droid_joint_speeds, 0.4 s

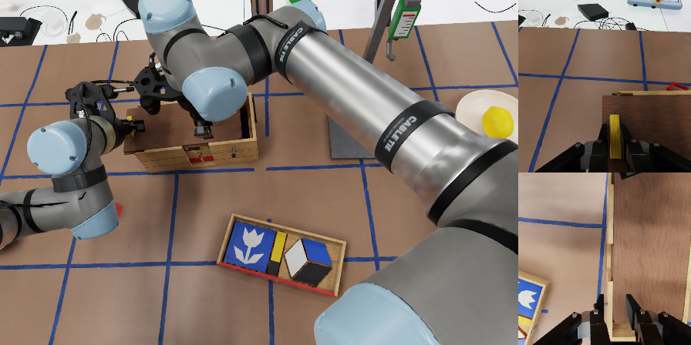R joints 121 -51 64 -103 -90 296, 575 125 171, 0 1 -100, 100 8 0, 29. L joints -80 -108 -127 6 87 3, 621 328 131, 63 5 -77, 8 -100 0, 17. Camera 177 -12 798, 42 4 -91, -2 -100 -5

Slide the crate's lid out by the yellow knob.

[0.04, 0.11, -0.12, 0.02, 0.00, 0.04, 0.68, 0.13, 0.02, -0.03, 0.00, -0.08, 0.10, 0.80]
